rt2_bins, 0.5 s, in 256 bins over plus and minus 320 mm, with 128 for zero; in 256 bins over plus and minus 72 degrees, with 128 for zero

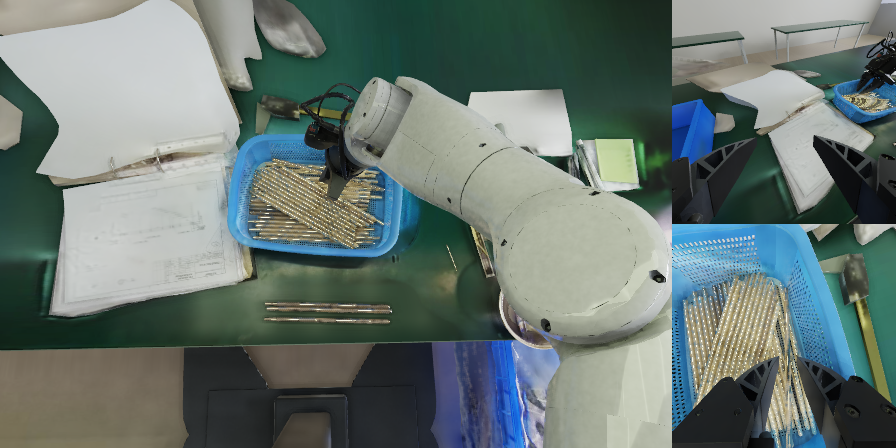R 541 -78 44, 14 35 -93, 95 -31 2, 23. L 365 412 229, 76 -31 -57, -39 -92 -4, 80. Camera 242 -78 769, 26 -1 -96, -2 -100 0

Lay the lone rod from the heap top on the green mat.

0 128 128 124 128 128 128 197 128 128 128 128 128 128 0
